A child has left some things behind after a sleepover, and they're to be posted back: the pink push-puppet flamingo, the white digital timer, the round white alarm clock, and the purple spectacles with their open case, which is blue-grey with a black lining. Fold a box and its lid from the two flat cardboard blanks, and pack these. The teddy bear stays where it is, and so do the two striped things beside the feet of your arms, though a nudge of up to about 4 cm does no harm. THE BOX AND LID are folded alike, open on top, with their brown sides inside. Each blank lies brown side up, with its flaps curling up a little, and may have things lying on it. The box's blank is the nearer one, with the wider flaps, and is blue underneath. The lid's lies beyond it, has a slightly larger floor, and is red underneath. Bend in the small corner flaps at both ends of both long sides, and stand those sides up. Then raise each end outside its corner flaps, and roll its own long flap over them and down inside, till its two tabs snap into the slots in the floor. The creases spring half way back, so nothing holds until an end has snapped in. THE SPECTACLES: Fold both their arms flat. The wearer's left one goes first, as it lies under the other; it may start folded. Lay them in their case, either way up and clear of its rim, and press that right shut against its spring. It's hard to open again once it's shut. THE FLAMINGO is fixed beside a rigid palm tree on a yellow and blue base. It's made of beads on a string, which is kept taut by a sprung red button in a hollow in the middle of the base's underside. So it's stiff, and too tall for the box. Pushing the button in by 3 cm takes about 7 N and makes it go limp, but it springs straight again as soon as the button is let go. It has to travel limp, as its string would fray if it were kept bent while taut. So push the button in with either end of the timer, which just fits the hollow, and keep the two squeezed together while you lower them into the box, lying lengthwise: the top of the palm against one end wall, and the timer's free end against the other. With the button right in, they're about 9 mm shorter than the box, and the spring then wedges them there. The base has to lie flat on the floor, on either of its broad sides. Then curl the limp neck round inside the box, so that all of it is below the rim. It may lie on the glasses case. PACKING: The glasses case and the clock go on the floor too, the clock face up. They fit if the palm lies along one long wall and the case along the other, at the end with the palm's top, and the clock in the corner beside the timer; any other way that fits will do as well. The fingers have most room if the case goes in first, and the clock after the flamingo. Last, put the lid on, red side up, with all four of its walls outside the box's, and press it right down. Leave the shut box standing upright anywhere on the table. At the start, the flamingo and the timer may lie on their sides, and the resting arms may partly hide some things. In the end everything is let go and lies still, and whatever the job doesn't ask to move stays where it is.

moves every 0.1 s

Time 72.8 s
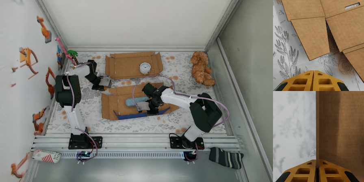C560 R515731340472595489490509599002 L443734387544589492477503403000

R506502493496501497498 L514494494
R506502493496501497498 L527489491
R506502492496501497498 L538483488
R506502493496501497498 L543477487
R506502493496501497498 L530477492500497499500
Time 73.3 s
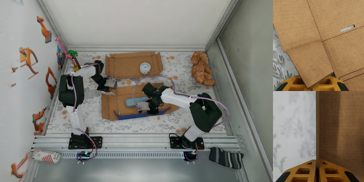C560 R515731340472595488490509599002 L454733384543589488473500404000

R506502494497501497498 L526476493501496499500
R506502494497501497498 L525476493502495499500
R506502494497501497498 L504469497502495499500
R506502494497501497498 L482461502502495499500
R506502494497501497498 L463455508502495499500
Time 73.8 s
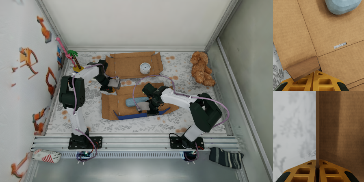C560 R515731340472595488490509599002 L457728382543589487476498403000

R506502494497501497498 L453449511503496499500
R506502494497501497498 L456460503503501499540
R506502494497501497498 L460474491502506499540
R506502494497501497498 L464485483501509500540
R506502495497501497498 L464488484502509500540
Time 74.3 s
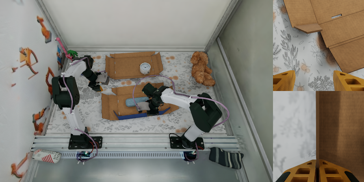C560 R515731340472595488490509599002 L440722385545589488476499403057

R506502495497501497498 L475502488502506499540
R506502494497501497498 L486514492501504498525
R506502494497501497498 L496520494501502498510
R506502496498501497498 L499514502503501498500
R505502498499501497498 L501514506503500498500
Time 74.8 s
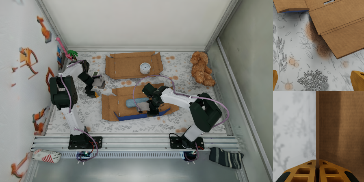C560 R515731339472595486490512599002 L435727381546587486473499404092

R505502499 L501515507502499498500
R505502499 L500517504
R505502499 L500515503501499498500
R505502499 L500512503
R505502499 L499509504501498498500
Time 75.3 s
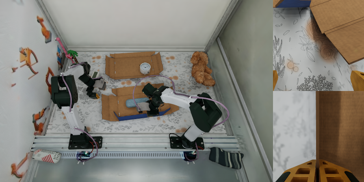C560 R515731339472595486490512599002 L436733382548587487473501404092

R505502499 L499510504
R505502499 L499510503
R505502499 L498510502
R505502499 L498506502
R505502499 L498503502
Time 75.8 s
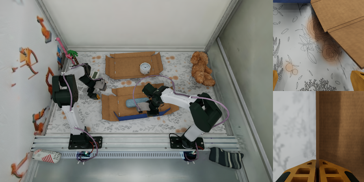C560 R515731339472595486490512599002 L437736383549586487473501404092

R505502500 L498502502
R505502499 L498501501
R505502499 L498501500
R505502499 L498501500
R505502499 L498501500
R505502499 L498501500
R505502499 L498501500
R505502499 L498501500
R505502499 L498501500
R505502499
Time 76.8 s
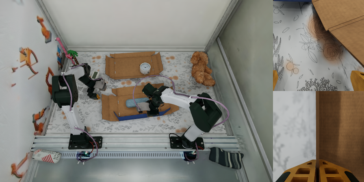C560 R515731339472595486490512599002 L436736383549586488474502404092

R505502499
R505502499
R505502499
R505502499
R505502499 L515501500499502499500
R505502499 L530501500498504500500
R505502499 L530501501498504500500
R505502499 L539501502499506501500
R505502499 L539499506500505501500
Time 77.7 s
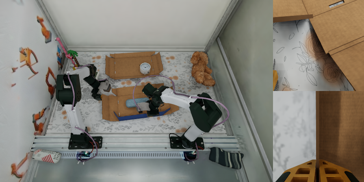C560 R515731339472595486491512599002 L445738381548586482469497405092

R505502499 L531498508501504501500
R504502501 L528493509497505503500
R504502501 L525489509494506505500
R504501501 L518489506494505505500
R504502501 L516489498492506507500
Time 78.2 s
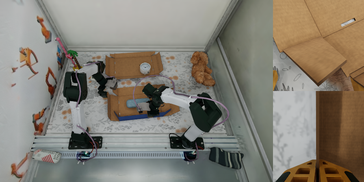C560 R516731338472595484493515599002 L454737384545586475463493408092

R503501503502499498498 L516490496491506507500
R503501504503499498498 L517490497491507508500
R502501504503498499498 L514492497494506506500
R502501505503498499498 L512493497495505506500
R501501505504498499498 L513493497495504505500
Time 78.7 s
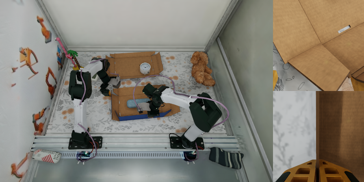C560 R516731337473595483494515599002 L458735384538586466458483411092

R501501505504498499498 L514493498495505505500
R501501505504498499498 L514493498496505505500
R501501505504498499498 L514493499496505505500
R501501505504498499498 L512494498496505505500
R501501505504498499498 L508496498497504505500
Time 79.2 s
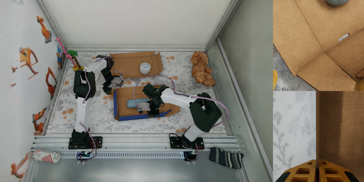C560 R516731337473595483494515599002 L462734385534585460455477414092

R501501505504498499498 L504496496498503504500
R501501505504498499498 L503497496499502504500
R501501505504498499498 L503497496499502504500
R501501505504498499498 L503497496499502504500
R501501505504498499498 L503497496500502503500
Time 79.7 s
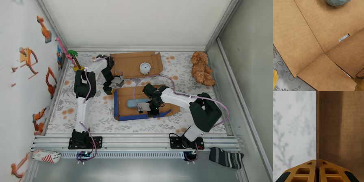C560 R516731337473595483494515599002 L462734385534585459455477414092

R501501505504498499498 L503497496500503503500
R501501505504498499498 L503497496500503503500
R501501505504498499498 L503496497500503503500
R501501505504498499498 L503497496500503503500
R501501505504498499498 L503496496500503503500
R501501505504498499498 L503497496500503503500
R501501505504498499498 L503497496500503503500
R501501505504498499498 L503497496500503503500
R501501505504498499498 L503497496500503503500
R501501505504498499498 L503497497500503503500
R501501505504498499498 L503496497499502503500
R501501505504498499498 L502496498
R501501505504498499498 L500497498
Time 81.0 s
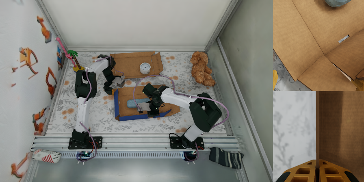C560 R516731337473595483494515599002 L463734385532585459453477415092

R501501505504498499498 L500497498
R501501505504498499498 L499497498
R501501505504498499498 L499497498
R501501505504498499498 L499497498
R501501505504498499498 L499497498
R501501505504498499498 L499497498
R501501505504498499498 L500497498
R501501505504498499498 L500498498
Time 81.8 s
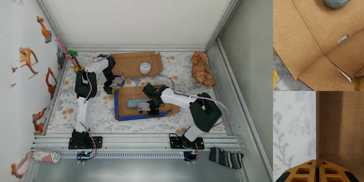C560 R516731337473595483494515599002 L463733385531586459454476415092

R501501505504498499498 L500499498
R501501505504498499498 L500500498
R501501505504498499498 L500500498
R500501505505498500498 L501500497500504500500
R499501504507498500498 L502500496501507500500
R498501503508498501498 L502500495502509500500
R498501503510499501498 L503500494503511499500
R497500505510499501498 L503496488500508499500
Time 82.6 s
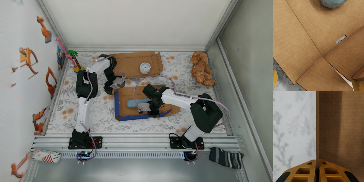C560 R516731337473595486494513599002 L464733384528586458450476417092

R495499507509499502498 L503493483497505499500
R494499510509499502498 L504491476499501497500
R492498511509499503498 L504489470503499495500
R491498512509499503498 L505485478505499494500
R490497515510500504498 L508481481506499493500
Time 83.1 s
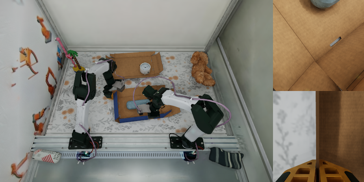C560 R516731335474595484491514599002 L462734377527586458450475417093

R489497519511502505498 L511483482505499493500
R489497520511502505498 L512485479504498493500
R488497522512503505498 L513485480503499493500
R487497523512504506498 L514485481501499493500
R487497524512504506498 L515487480500499493500
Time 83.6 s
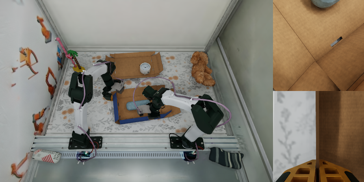C560 R517731334474595483489515598002 L462732374529589464452481415093

R487497524513504506498 L515488480499499493500
R486497524513504506498 L516488478498499493500
R486497525513504505498 L516487478498500493500
R487497526513505505498 L516487477498500493500
R486497527513505506498 L516487479498500493500
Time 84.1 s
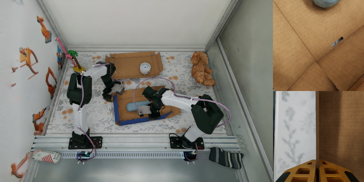C560 R517731333475595481488517598002 L462733372529589465454481413094

R485497528514505506498 L515486481497501493500
R485497528515505506498 L515486482497501493500
R485497529515505506498 L515487483497501493500
R485497529515505506498 L515487483497501493500
R485496529515505506498 L515487483497501493500
R485497529515505506498 L515487483497501493500
R485497529515505506498 L514487482497501493500
R487497524514504506498 L508490489496505494500
R488498520513504505498 L502493496495508494500
R489498520513504505498 L502493496495508495500
R490498517512503505498 L498498501495510495500
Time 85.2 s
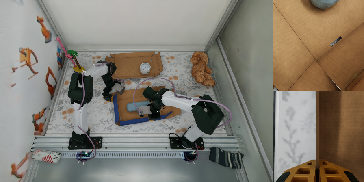C560 R517731332475595481489516598002 L462732372528588462451479415093

R490498515512502505498 L494500503496511496500
R490499513511502504498 L492500506497511497500
R490499513511502504498 L492499503498509497500
R491499511510501504498 L490499503499507498500
R491499510509501504498 L489500505500507498500
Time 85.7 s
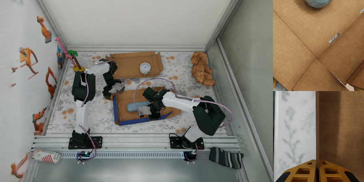C560 R517731332475595483489514598002 L462733374526586456442477422093

R492499508508501503498 L488502507500507499500
R493499507508501503498 L487504508500507500500
R493499506508500503498 L486504509501506500500
R494500505507500503498 L486504509501506500500
R494500506507500502498 L487503507501505500500
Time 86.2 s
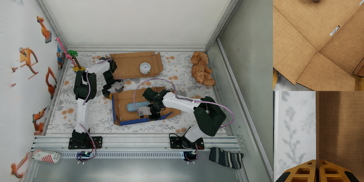C560 R517731332475595484489513599002 L461734376523586454438476425093

R494500506507500502498 L489502504501504500500
R494500506507500502498 L490501502501503500500
R495500506507500502498 L491501501
R495500506507500502498 L491501501
R495500506507500502498 L491501501
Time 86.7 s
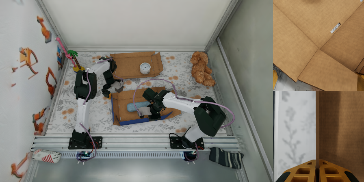C560 R517731332475596485489513599002 L460734377523586454437476426093

R495500506506500502498 L491501501
R495500506506500502498 L491501501
R494500506506500502498 L492501501
R495500506506500502498 L495500500
R495500506506500502498 L498500498
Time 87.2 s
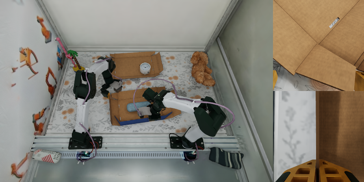C560 R517731332475596485489513599002 L459734377522586454436477426093

R495500506506500502498 L499500498
R495500506506500502498 L499500498
R495500506506500502498 L499500498
R495500506506500502498 L499500498
R494500506506500502498 L499500498
R495500506506500502498 L499500498
R495500506506500502498 L500500498
R494500506506500502498 L500500498
R495500506506500502498 L500500498
R495500506506500502498 L500500498
R495500506506500502498 L500500498
R495500506506500502498
R495500506506500502498
R495500506506500502498
R495500506506500502498
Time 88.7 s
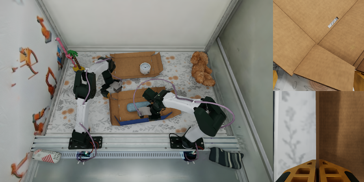C560 R517731332475596485489513599002 L458735377522586454436477427093

R495500506506500502498
R495500506506500502498
R496499505506500502498 L504497498500502499500
R497499504506501502498 L507496495501504499500
R495498506507501503498 L506492489505503495500
R493497509508501504498 L506488483508501492500
R491497511509501504498 L511482481514498488500
R490496513509501505498 L517477487519496485500
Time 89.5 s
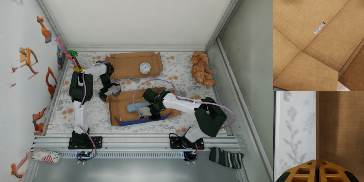C560 R517731331475596485488512599002 L456735370523586454435478427093

R490496515509502505498 L521480487514492487500
R490496516509502506498 L525485490510489490500
R489495516510502506498 L526488494507487493500
R489495516510502506498 L525489496505488493500
R489495516510502506498 L524489497503488494500
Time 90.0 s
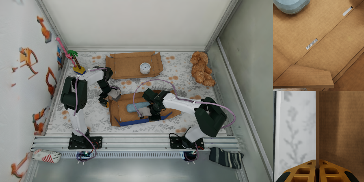C560 R517731331475596485488512599002 L459731362530588464442487419093

R489495516510502506498 L523489498501489495500
R489495516510502506498 L523489498500490495500
R489495517510502506498 L524490497499490495500
R489495517510502506498 L525491495499490495500
R489495517510502506498 L526491493498490495500
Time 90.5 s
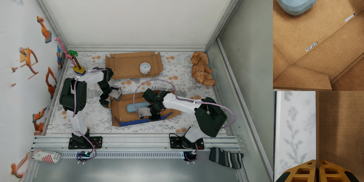C560 R517731331475596485488512599002 L459731360530589466451484414093

R489495517510502506498 L525491494498492494500
R488495517510503506498 L524492495499494493500
R488495518510503506498 L524492496499495492500
R488495518510503506498 L524492496499496491500
R488495518510503506498 L524493496499497491500
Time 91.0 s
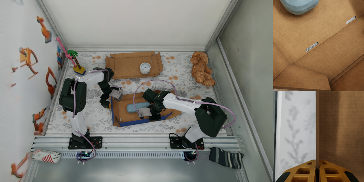C560 R518731331475596485488512598002 L460731360529590467455482413093

R488495518510503506498 L524493496500497491500
R488495518510503506498 L524493496500497491500
R487495518510503506498 L524493496500497491500
R487495518510503506498 L524493497499498491500
R487495518510503506498 L524493497499498491500
R488495517511503506498 L523493495498491492500
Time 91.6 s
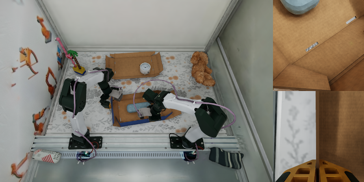C560 R518731331475596485488512598002 L460731360529590467456482412093

R488495516511503506498 L523493493496485494500
R489496515511503506498 L522493491495479495500
R488495515512503506498 L522493492494476496500
R488496516512503507498 L522493493494475496500
R488496516512503506498 L521494494494474496500
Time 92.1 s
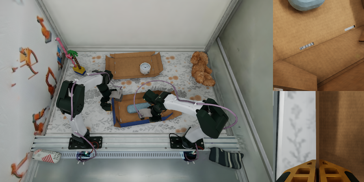C560 R518731329475596486488512599002 L459731356531589467475474407093

R488496517512503506498 L522492501498481494500
R487496517511503506498 L522492504501487493500
R487496518511503506498 L521493505501491493500
R487496518511503506498 L520494505502494493500
R487496518511503506498 L519494505502495493500
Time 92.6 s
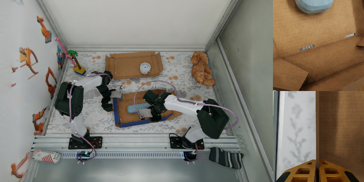C560 R518731329475596486488511599002 L460730355534589469488471405093

R487496518511503506498 L518495505502496493500
R487496518511503506498 L518495505502496493500
R487496518511503506498 L518495505502496493500
R488496517510503506498 L510498517504499490500
R488496516509503506498 L502502529505502488500
R489496516509502506498 L499503534506503487500
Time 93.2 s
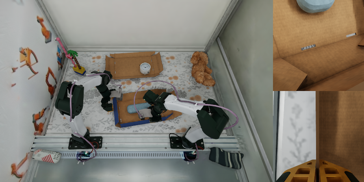C560 R518731329475596486488511599002 L459732357535588468487471405093

R489496515508502506498 L502502538507506488500
R490497514507502505498 L508497536508509490500
R491497513507502505498 L512495536508511491500
R492497512506502505498 L511495533506510492500
R492497512506501505498 L510496526505507493500
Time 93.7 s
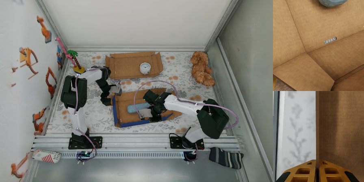C560 R518731329475596486488511599002 L459733366537587466476474407093

R491497511506501505498 L512496520505512494500
R491497511506501505498 L514496517505517494500
R491497511506501505498 L514497515505516495500
R491497511506501505498 L514498512504518496500
R491497511506501505498 L514499511504519496500
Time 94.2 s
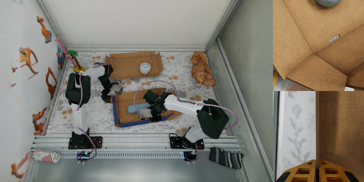C560 R518731329475596486488511599002 L461733369533586460459475412093

R491497511506501505498 L513499512504518496500
R491497511506501505498 L513499513505519496500
R491497511506501505498 L513500514505520497500
R491497511506501505498 L513500512505519497500
R491497511506501505498 L510501509504513497500
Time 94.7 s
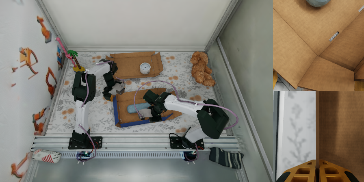C560 R518731329475596486488511599002 L463733371525585454441475423093

R491497511506501505498 L508501508504508497500
R491497511506501505498 L507501508504504498500
R491497511506501505498 L507501508503503498500
R491497511506501505498 L507501508503502498500
R491497511506501505498 L508501508503502498500
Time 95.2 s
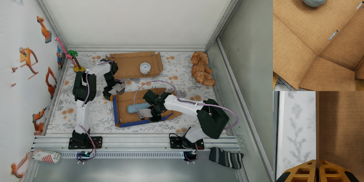C560 R518731329475596486488511599002 L463733371524585453438476426093

R491497511506501505498 L508501508503501498500
R491497511506501505498 L508501508503501498500
R491497511506501505498 L508501508503501498500
R491497511506501505498 L508501508503501498500
R491497511506501505498 L508501508503501498500
R491497511506501505498 L508501507503501498500
R491497511506501505498 L507501507504501498500
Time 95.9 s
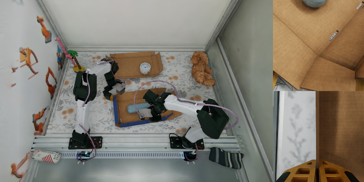C560 R518731329475596486488511599002 L464732372523585453437476426093

R491497511506501505498 L506502506503500498500
R491497511506501505498 L505502506503500498500
R491497511506501505498 L505502506503500498500
R491497511506501505498 L505502506503500498500
R491497511506501505498 L505502506503500498500
R491497511506501505498 L505502506503500498500
R491497511506501505498 L505502506503500498500
R491497511506501505498 L505502506503500498500
R492497511506501505498 L505502506503500498500
R491497511506501505498 L504502505
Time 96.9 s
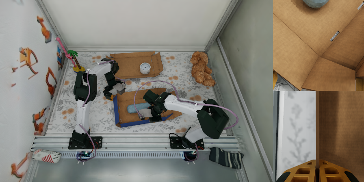C560 R518731329475596486488511599002 L464732372523586454436478426093

R491497511506501505498 L503502504
R491497510506501505498 L502502502
R491497511506501505498 L501501500
R491497511506501505498
R491497511506501505498
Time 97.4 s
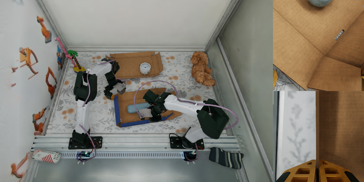C560 R518731329475596486488511599002 L465733374524587456436480426093

R491497511506501505498
R490497512507501505498 L499498495501503497500
R489496513507501506498 L498496491503507495500
R488496515508501506498 L498493481507505492500
R487495517509501507498 L498485472509502489500
R487495517509501507498 L500478478509501491500
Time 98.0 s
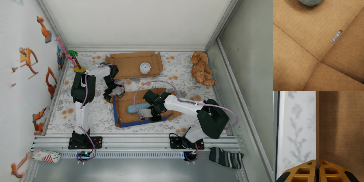C560 R518731329475596486488511599002 L464735369528588460432489428093

R488495517509501506498 L503475479506497493500
R488495517509502506498 L504480476501494495500
R488495517509502506498 L505483471499491496500
R488495517509502506498 L504481472497492497500
R487495517509502506498 L505482472493489499500
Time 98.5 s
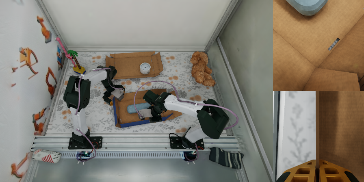C560 R518731329475596486487511599002 L465733366533589469435498424093

R487495517509502506498 L505484474491488500500
R487495517508502507498 L505485475490487501500
R487495517508502507498 L506484475489487501500
R487495517509502507498 L506483475489486501500
R488495517509502506498 L507483473489486501500
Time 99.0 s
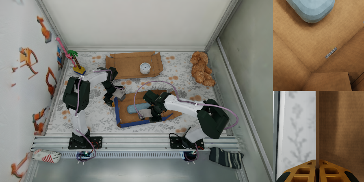C560 R518731329475596486487511599002 L467733363534589469445492417093

R488495517509502506498 L505484475490489500500
R488495517509502506498 L504485477492492500500
R487495517509502506498 L502486480493494499500
R487495517509502506498 L501486481493496499500
R487495517508502507498 L501486481494497498500
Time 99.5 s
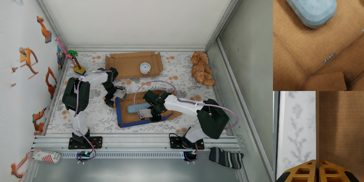C560 R518731329475596486487511599002 L468732362535589469450490414093

R487495517508502507498 L501486481494497498500
R487495517509502506498 L501486481494497498500
R488495517509502506498 L501486481494497498500
R488495517509502506498 L501486481494497498500
R487495517509502506498 L501486481494497498500
R487495517509502506498 L500487484495498499500
R487495517508502507498 L499490488495499500500
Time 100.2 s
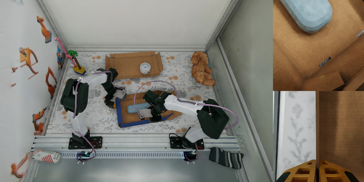C560 R518731329475596486487511599002 L468730360537588469452489413093

R487495517508502507498 L498494490495499500500
R487495517508502507498 L498497491496500501500
R488495517509502506498 L498497491496500501500
R488495517509502506498 L498497491496500501500
R488495517509502506498 L498497492496500501500
R487495517509502506498 L498497491496500501500
R487495517509502506498 L498497493496500501500
